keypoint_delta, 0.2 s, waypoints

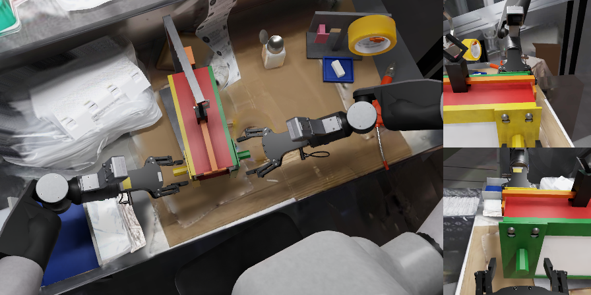R 58 942 249, -91 35 -23, -26 -5 96, 70. L -95 943 208, 91 35 23, 23 5 -97, 41. Camera 1077, 0 96 27, 100 0 0

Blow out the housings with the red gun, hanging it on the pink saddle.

R542490520514527498505520504 L457484462499501527481500531
